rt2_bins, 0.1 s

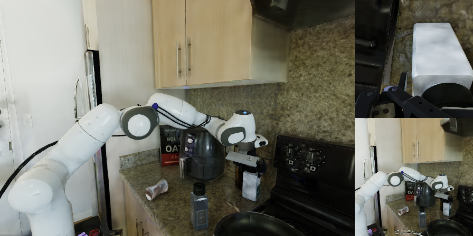R 791 -250 127, 32 4 -95, -11 99 0, 89. Camera 25 -647 530, 61 78 -14, 79 -62 -2

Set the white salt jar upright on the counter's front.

0 128 128 128 128 128 128 0
